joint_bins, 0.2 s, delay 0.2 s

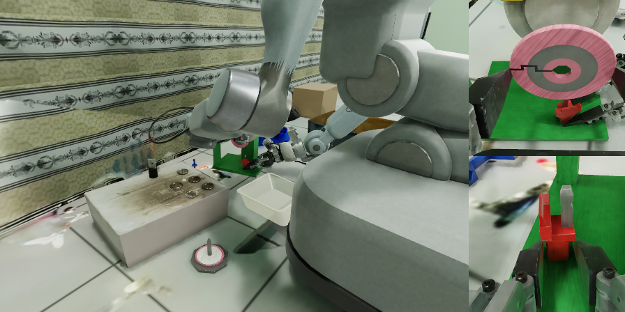R joints -62 68 -15 55 22 25 -6, 422 -73 22, 74 54 -41, 58 -81 -1, 25. L joints 58 -66 2 -76 -6 -4 42, 422 -32 155, 32 -85 -42, -94 -35 0, 76. Camera -261 684 518, 64 -65 -40, -71 -70 0

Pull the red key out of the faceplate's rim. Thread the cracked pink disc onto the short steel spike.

125 125 128 133 129 128 129 70 130 131 128 122 130 133 127 160
